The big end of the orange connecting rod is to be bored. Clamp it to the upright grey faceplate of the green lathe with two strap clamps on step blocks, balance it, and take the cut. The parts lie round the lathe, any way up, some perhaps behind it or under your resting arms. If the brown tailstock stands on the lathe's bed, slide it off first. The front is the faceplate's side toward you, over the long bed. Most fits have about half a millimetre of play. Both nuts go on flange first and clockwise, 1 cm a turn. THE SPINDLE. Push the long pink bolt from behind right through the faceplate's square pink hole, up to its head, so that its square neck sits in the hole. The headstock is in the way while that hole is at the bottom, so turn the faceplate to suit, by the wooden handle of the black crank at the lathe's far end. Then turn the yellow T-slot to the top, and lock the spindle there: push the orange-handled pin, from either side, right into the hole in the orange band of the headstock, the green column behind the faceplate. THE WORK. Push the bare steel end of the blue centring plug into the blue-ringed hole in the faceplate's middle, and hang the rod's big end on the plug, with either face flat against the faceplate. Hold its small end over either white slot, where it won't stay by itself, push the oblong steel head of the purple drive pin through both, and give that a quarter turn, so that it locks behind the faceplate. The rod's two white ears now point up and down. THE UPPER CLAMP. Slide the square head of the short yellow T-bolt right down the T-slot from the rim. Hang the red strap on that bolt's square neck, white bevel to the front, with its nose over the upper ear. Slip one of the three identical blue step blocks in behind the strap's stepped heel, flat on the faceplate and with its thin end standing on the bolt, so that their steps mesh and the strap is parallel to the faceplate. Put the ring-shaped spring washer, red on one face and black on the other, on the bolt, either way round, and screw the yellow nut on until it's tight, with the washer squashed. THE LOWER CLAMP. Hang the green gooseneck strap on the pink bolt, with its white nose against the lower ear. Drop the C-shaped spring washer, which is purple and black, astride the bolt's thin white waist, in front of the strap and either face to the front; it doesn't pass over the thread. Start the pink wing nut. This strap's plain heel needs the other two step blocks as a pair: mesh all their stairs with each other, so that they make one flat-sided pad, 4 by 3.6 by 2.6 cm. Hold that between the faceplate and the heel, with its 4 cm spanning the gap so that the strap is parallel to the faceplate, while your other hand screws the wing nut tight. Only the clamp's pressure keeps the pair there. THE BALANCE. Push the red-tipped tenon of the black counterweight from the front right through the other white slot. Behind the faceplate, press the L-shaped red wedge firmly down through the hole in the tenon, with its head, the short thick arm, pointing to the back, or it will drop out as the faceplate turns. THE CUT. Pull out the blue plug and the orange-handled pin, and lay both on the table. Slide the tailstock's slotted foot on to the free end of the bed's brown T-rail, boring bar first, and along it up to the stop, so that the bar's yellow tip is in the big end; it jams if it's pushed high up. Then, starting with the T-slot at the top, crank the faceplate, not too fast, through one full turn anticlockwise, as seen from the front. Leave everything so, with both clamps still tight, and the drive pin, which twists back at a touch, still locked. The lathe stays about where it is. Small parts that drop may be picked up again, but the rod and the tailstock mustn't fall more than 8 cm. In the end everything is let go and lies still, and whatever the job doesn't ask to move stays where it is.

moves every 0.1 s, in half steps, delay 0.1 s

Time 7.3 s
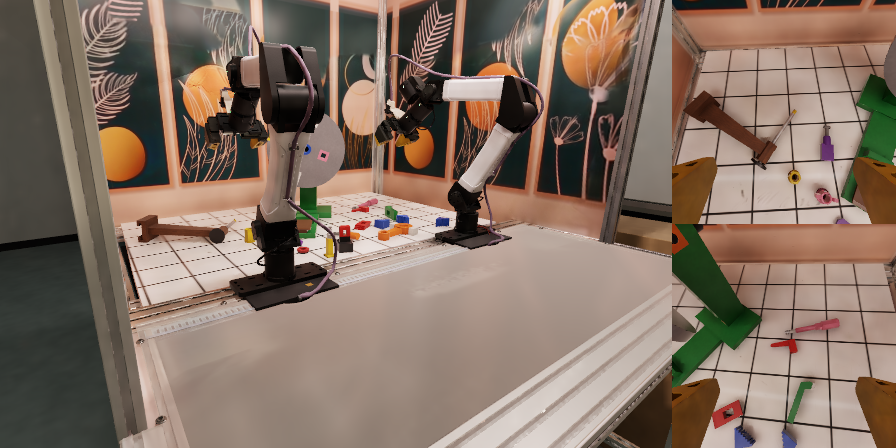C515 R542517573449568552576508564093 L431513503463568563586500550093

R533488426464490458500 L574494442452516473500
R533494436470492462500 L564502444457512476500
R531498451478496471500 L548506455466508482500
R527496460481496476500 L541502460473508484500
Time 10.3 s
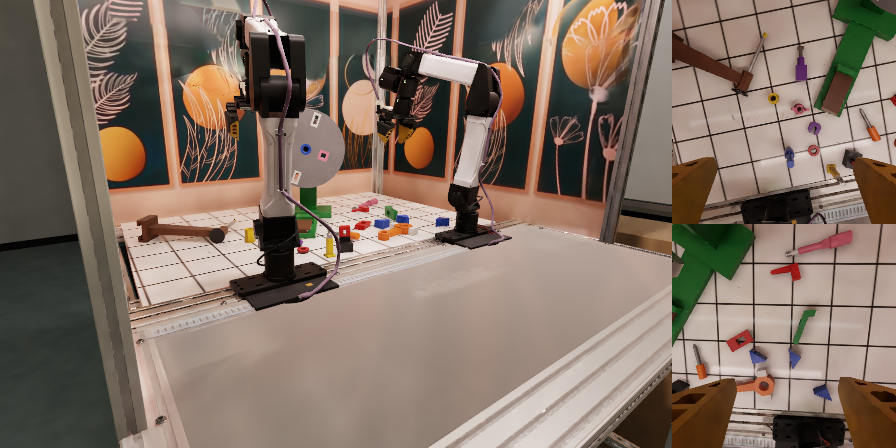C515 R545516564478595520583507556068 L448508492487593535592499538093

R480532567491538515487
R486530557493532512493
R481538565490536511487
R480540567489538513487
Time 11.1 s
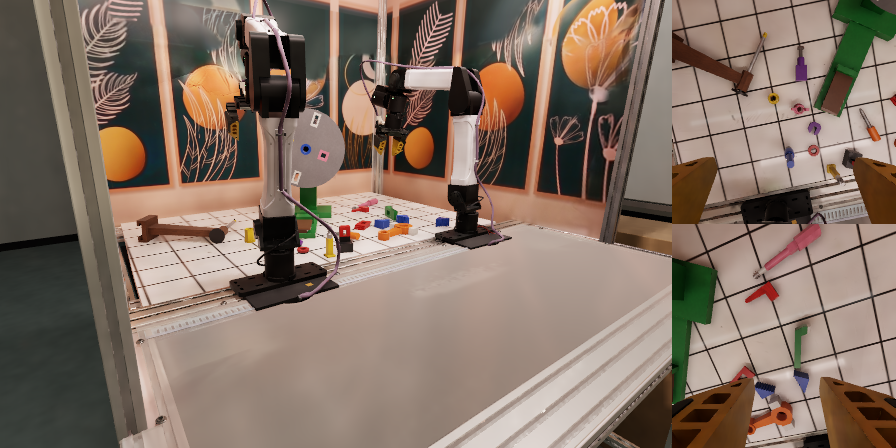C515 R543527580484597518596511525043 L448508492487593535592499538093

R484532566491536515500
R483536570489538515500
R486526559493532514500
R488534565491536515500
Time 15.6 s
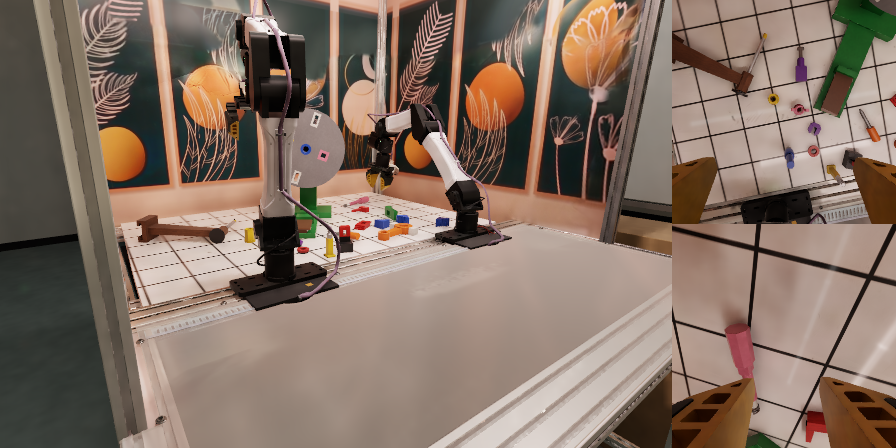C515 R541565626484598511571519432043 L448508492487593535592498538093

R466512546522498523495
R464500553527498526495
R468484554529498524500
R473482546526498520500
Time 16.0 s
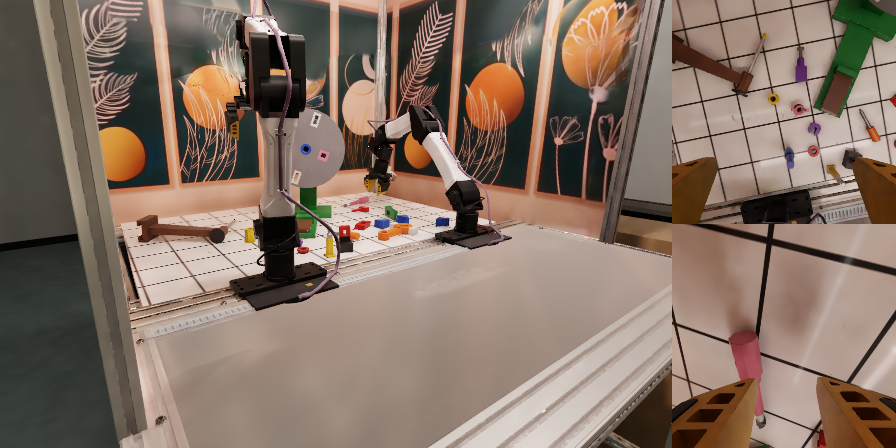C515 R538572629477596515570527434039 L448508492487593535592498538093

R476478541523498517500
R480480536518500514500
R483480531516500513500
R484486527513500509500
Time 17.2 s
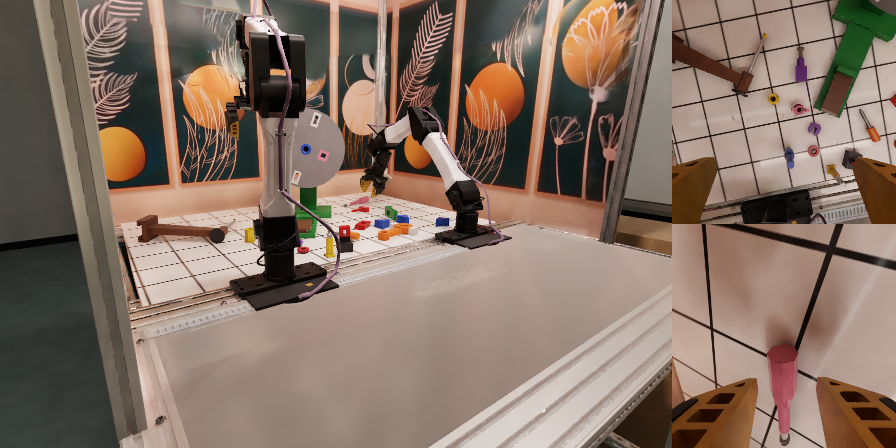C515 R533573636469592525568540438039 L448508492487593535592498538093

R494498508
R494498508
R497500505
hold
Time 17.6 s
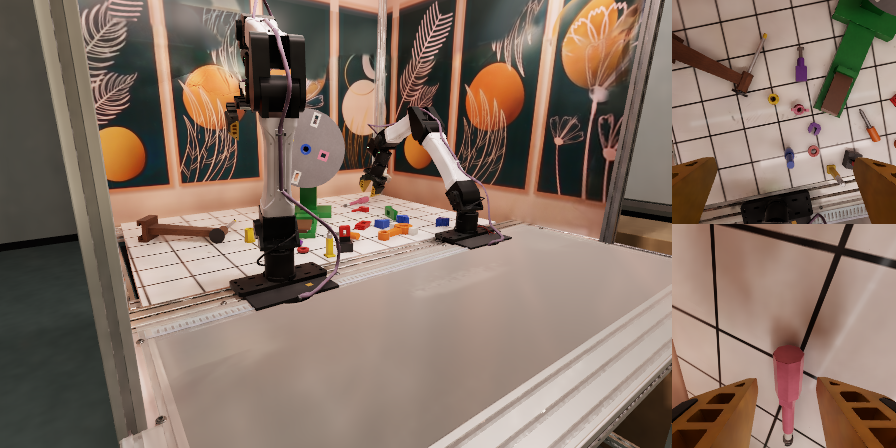C515 R532573637467591526568542439039 L448508492487593535592498538093

hold
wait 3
R499506502
R497510503
R497516505
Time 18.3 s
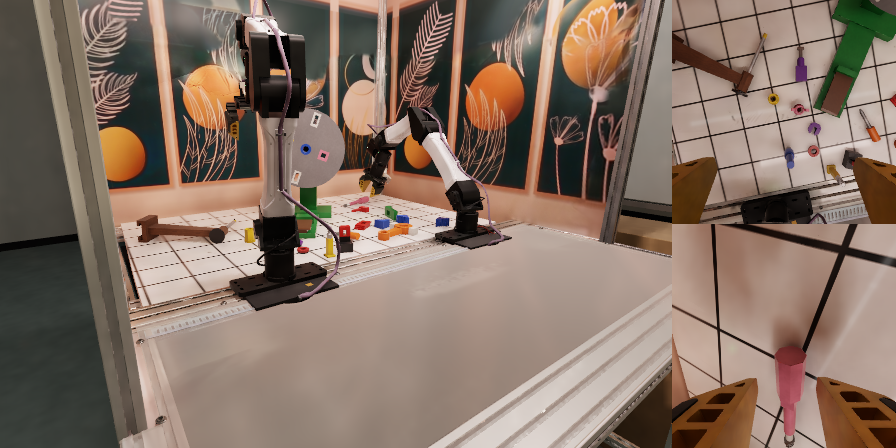C515 R532573637467591526567542439039 L448508492487593535592498538093

R496516507501500498500
R494514508
R494508508
R494506510
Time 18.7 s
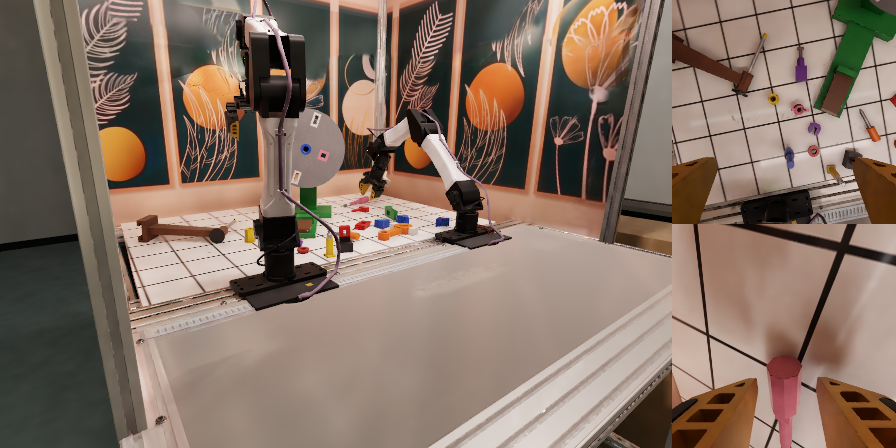C515 R532577637467591525567541439039 L448508492487593535592498538093

R492506510
R493508512
R491510513
R493502512
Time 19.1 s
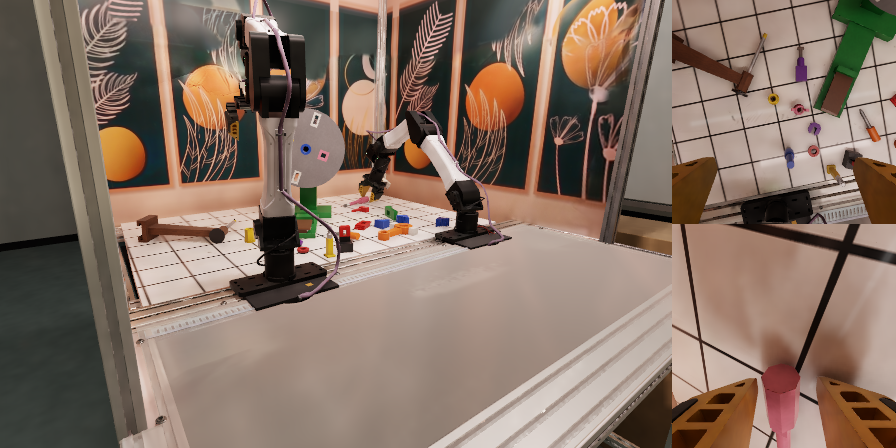C515 R532579638467591525567541438039 L448508492487593535592498538093

R492498510
R494498508
R494498508
R494498508
R494498508
R495498505
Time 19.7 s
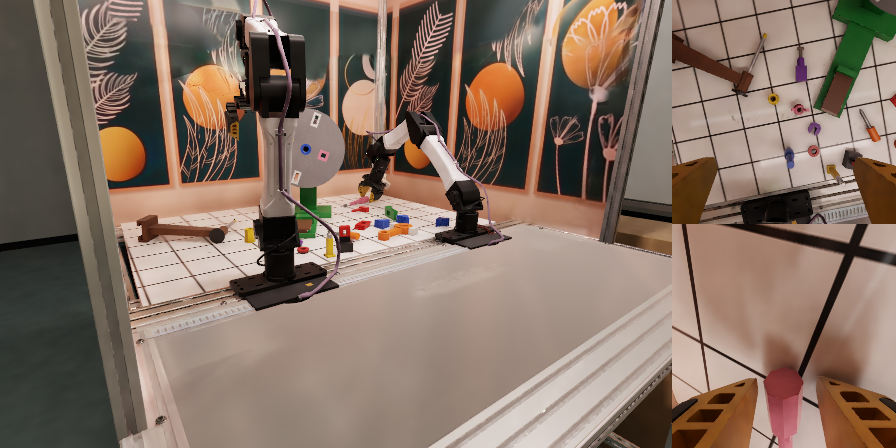C515 R531579639467591526567542438039 L448508492487593535592498538093

R497500503
hold
hold
hold
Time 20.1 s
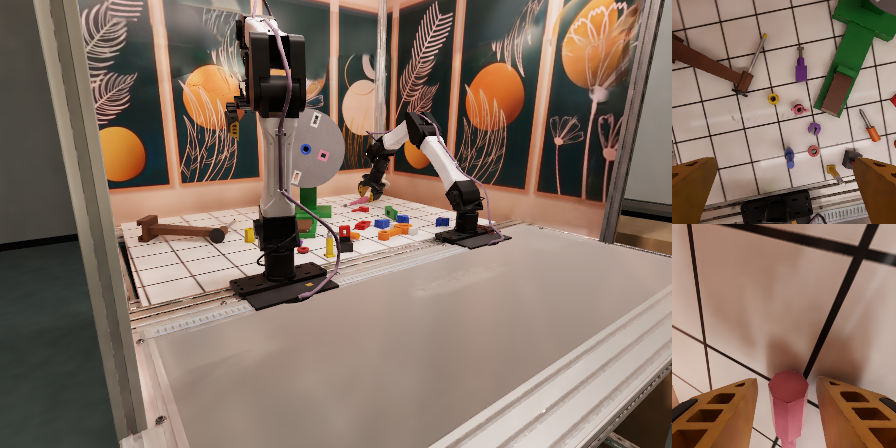C515 R531579639467591526567542439039 L448508492487593535592498538093

R500500500501500498474
R500500500500500500474
R502496500500500500486
R502496500500500500488
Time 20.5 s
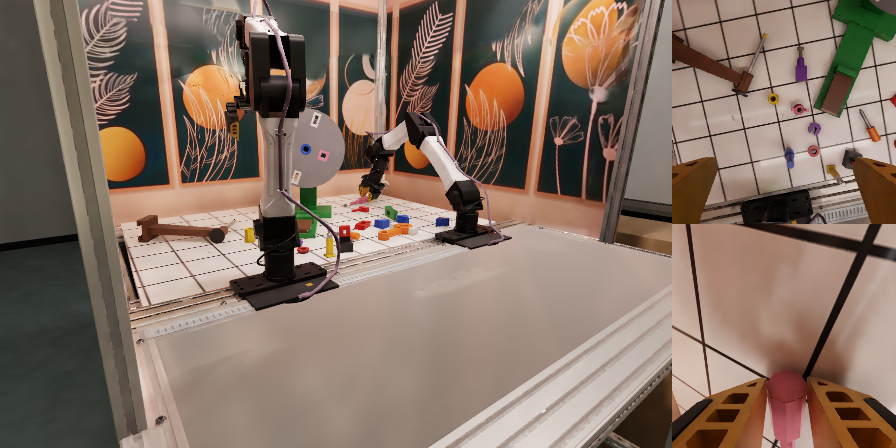C515 R531580639467591526567542439025 L448508492487593535592498538093

R502496500500500500488
R502496500500500500488
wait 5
R507472494 L514512523511498503500
R512446491 L528526546522496507500
R512444489 L528520544524496506500
R500418484503494505490 L527504555537490507500
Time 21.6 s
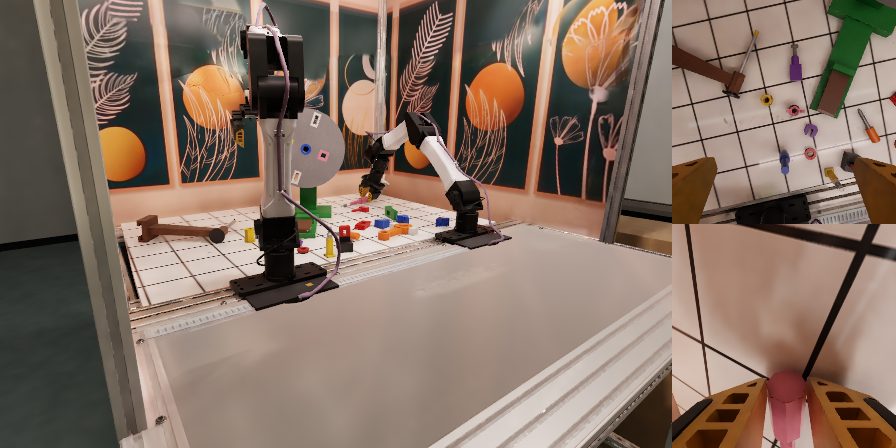C515 R531580638468591525567541438025 L452514495489593536593498536093

R487394481505486511490 L523496564547486507500
R476376479508480516490 L529502567547486507500
R459366477512472522490 L535504572550486504500
R446370473511466526490 L534500578554482503500
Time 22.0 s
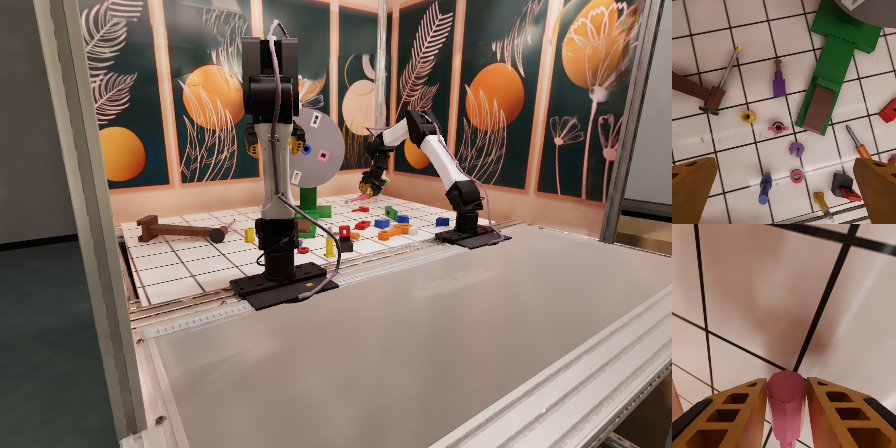C515 R531574637467591523569540440025 L459521502487587547593495536093

R443386469509466527490 L531496573554482501500
R435396463506462530490 L531490575557480498500
R433398457506460530490 L532488578561478497500
R440400460506464530490 L529482571557480498500
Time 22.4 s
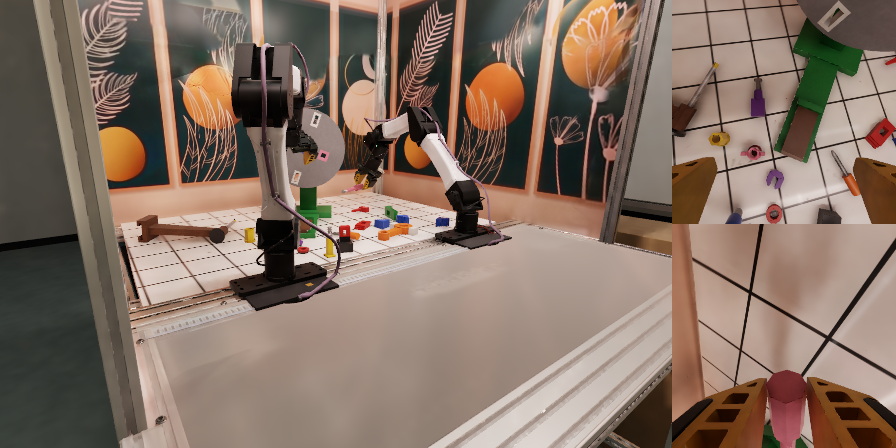C515 R524565635456587521572548450025 L466529510485578560592489537093

R438398452506462530490 L530480571559480495500
R440396441502460532490 L529476573561478495500
R444396442504464530490 L527476565557480496500
R442388436502464532490 L529478563555478496500
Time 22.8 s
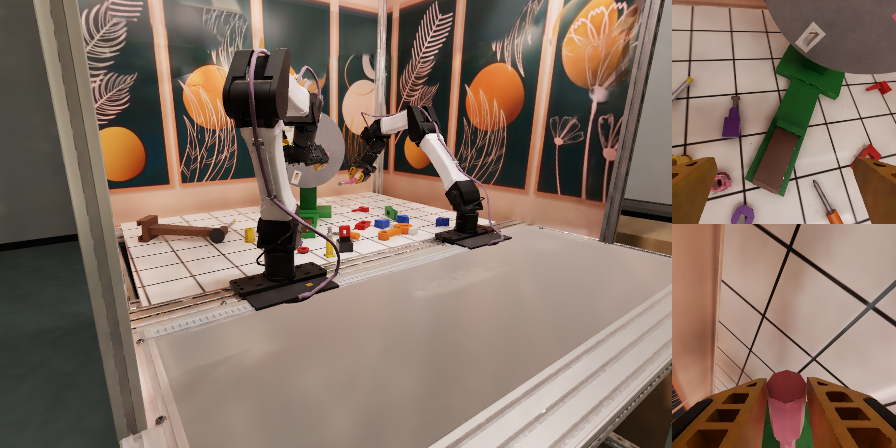C515 R516557631445582514573556461025 L473534517482565573591481538093

R443384430502464532490 L527480563555478496500
R444374428503464534490 L530484560552478495500
R438370427506464538490 L533484558554478494500
R434368428506464540490 L537478555558478493500
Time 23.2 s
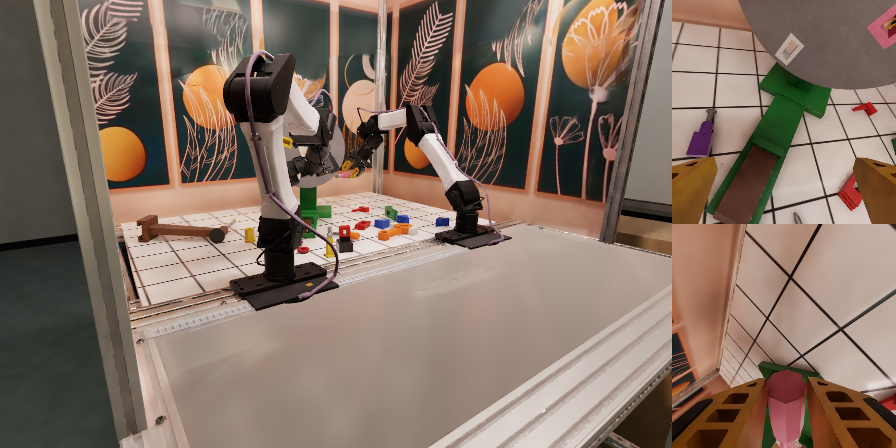C515 R508550624436576505572562469025 L480539524478552583589476539093

R438374435508466539490 L535472547556480492500
R430380444512464540490 L536474542559478489500
R425392451514464540490 L537470538561478487500
R436408459513468536490 L532472529552480487500
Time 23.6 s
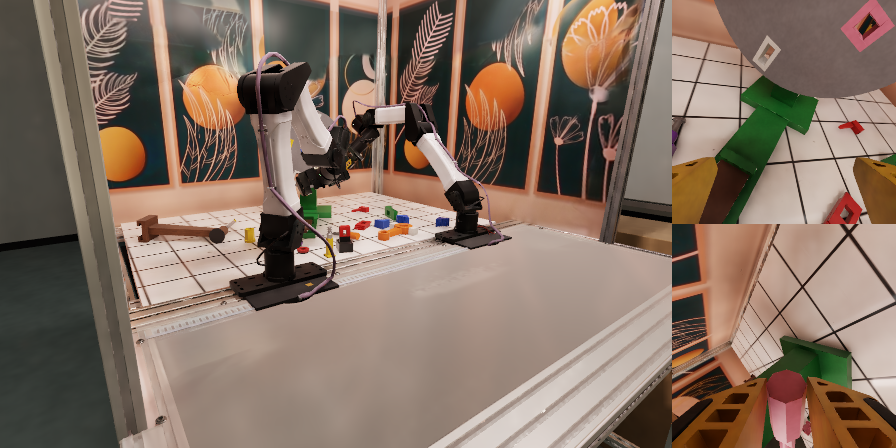C515 R499539619426567499566572480025 L487543530474536590587469537093

R443430457512472532490 L521472532548482486500
R454460458508476525490 L509466535544482485500
R460466463510480524490 L505474534538484486500
R464454466512482524490 L505474528531488490500
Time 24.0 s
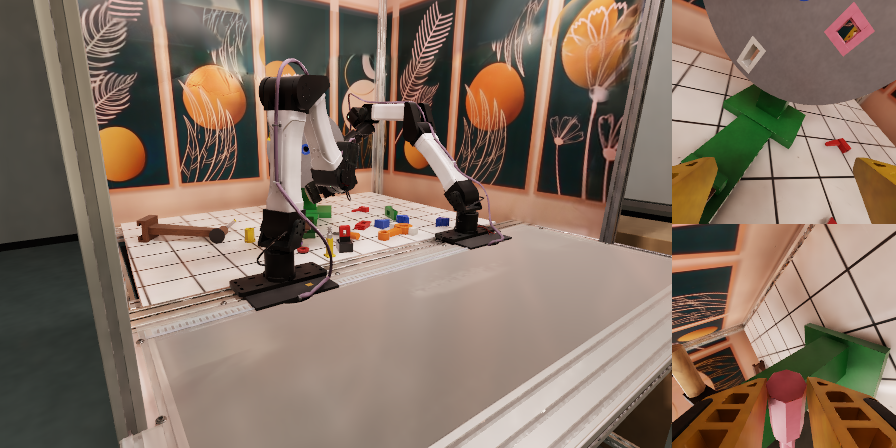C515 R491533614420560494560579489025 L491546535470522593584460536093

R475442467514484523490 L505464519527490491500
R483426467514486523490 L506458515521494493500
R491422465514488521490 L505460511517494496500
R493424465513490519490 L507466511514496497500
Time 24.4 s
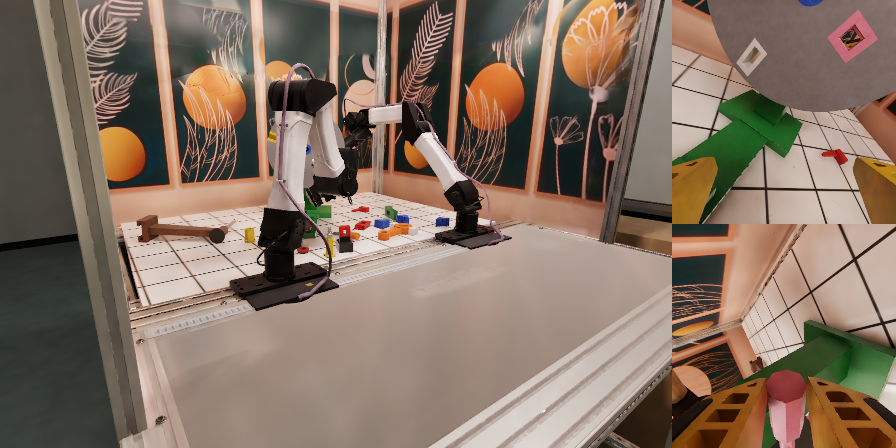C515 R488536611420559492560580491025 L491547537468516593582455536093

R494428462511490518490 L506470509510496498500
R493432463510490516490 L506474509508496498500
R494436469510492516490 L504480507506498500500
R494440477508492516490 L501490504
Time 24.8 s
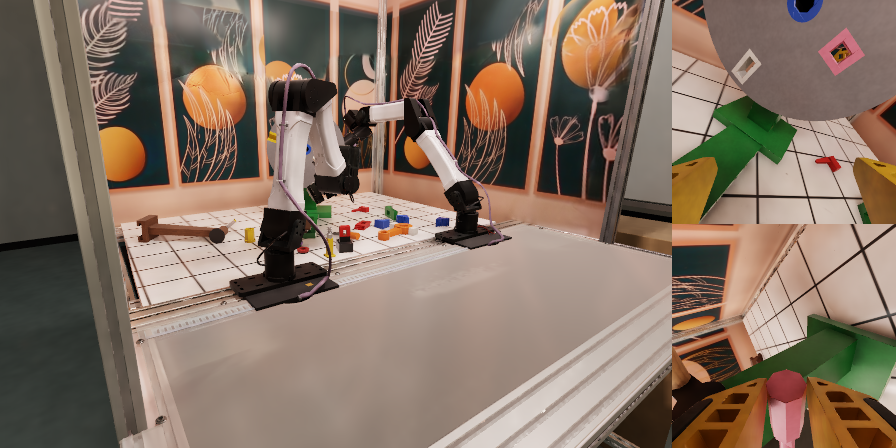C515 R488534608419559492559580493025 L492543538467513594581453535093

R497442480508494516490
R496442485508494516490
R496442485508494515490
R496440485508494515490
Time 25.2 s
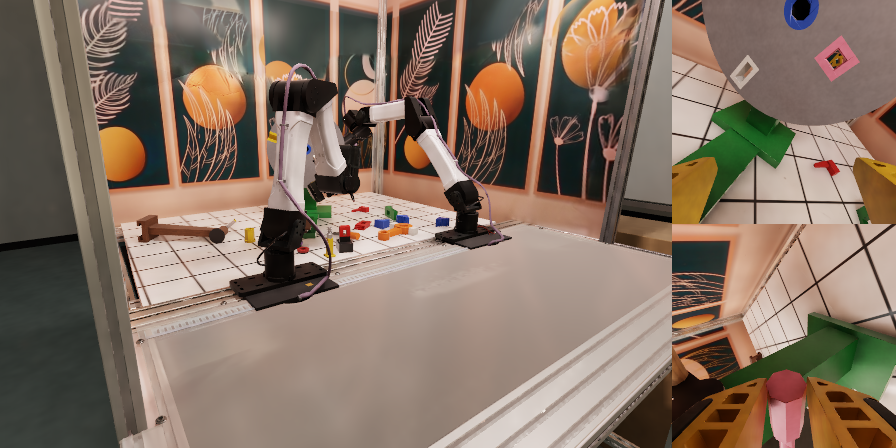C515 R488534607419558491559581494025 L492543538467511594581453535093

R496442485508494515490
R497456486505494511490
R498478490502496508490
R497502497
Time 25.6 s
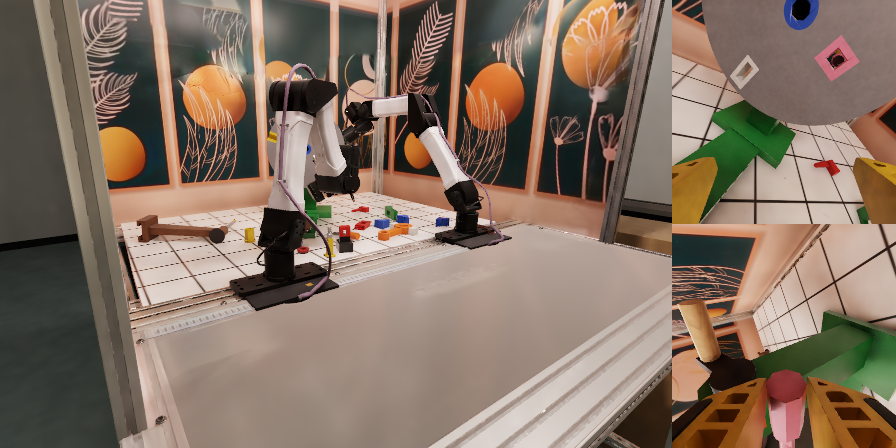C515 R487525606415553492553585499025 L492543538467511594581453535093

R498516500
R499514502
R499512502
R500512502
R499512502
R499512502
R500512502
R500512502
R500510502
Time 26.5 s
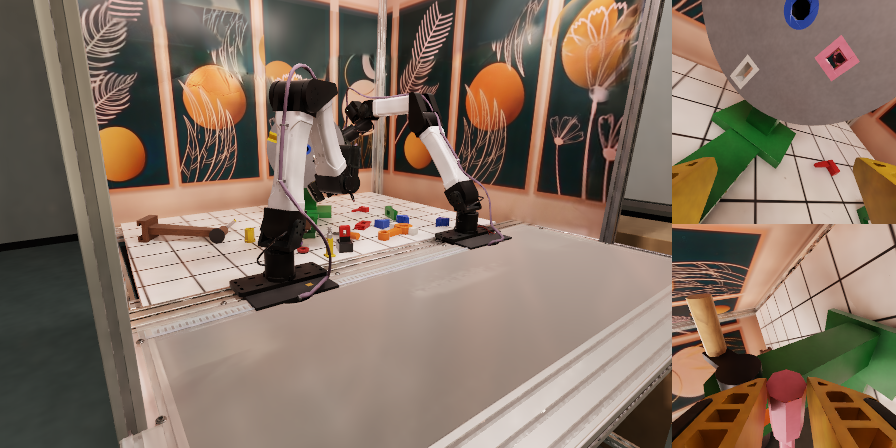C515 R487525605415552492553585499025 L492543538467511594581453535093

R499508502
R499508502
R499508502
R499506502
R499506502
R499506502
R499506502
R499506502
hold
